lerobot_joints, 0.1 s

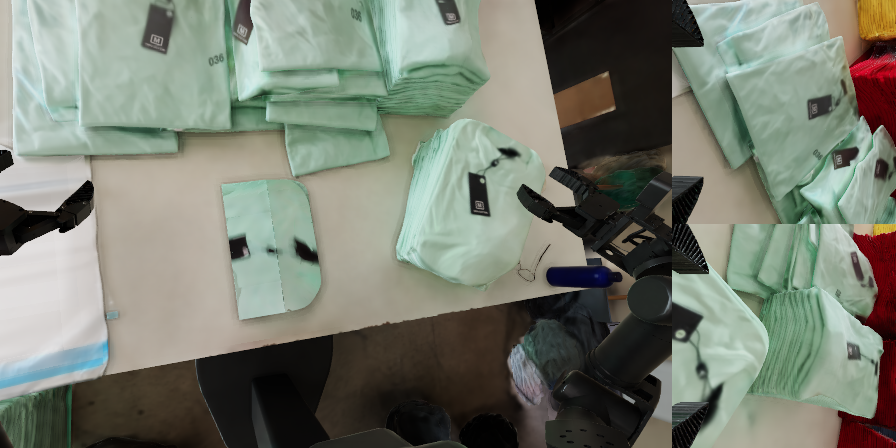R joints -2 -53 -36 -123 -36 77 41, 478 -432 277, 74 32 -59, 39 -92 0, 105. L joints 5 37 30 -116 14 56 -49, 479 445 149, 76 -32 -56, -37 -93 2, 105. Camera 299 201 758, 14 -34 -93, -5 -94 34
{"right_j1.pos": -1.5, "right_j2.pos": -52.6, "right_j3.pos": -36.2, "right_j4.pos": -123.3, "right_j5.pos": -36.4, "right_j6.pos": 76.6, "right_j7.pos": 40.8, "right_grip.pos": 100, "left_j1.pos": 5.2, "left_j2.pos": 36.6, "left_j3.pos": 30.5, "left_j4.pos": -115.8, "left_j5.pos": 14.2, "left_j6.pos": 56.3, "left_j7.pos": -49.2, "left_grip.pos": 100}

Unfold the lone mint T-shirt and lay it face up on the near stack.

{"right_j1.pos": -2.2, "right_j2.pos": -53.3, "right_j3.pos": -34.6, "right_j4.pos": -123.4, "right_j5.pos": -36.7, "right_j6.pos": 76.5, "right_j7.pos": 40.9, "right_grip.pos": 63, "left_j1.pos": 5.2, "left_j2.pos": 36.6, "left_j3.pos": 30.5, "left_j4.pos": -115.8, "left_j5.pos": 14.2, "left_j6.pos": 56.3, "left_j7.pos": -49.2, "left_grip.pos": 100}
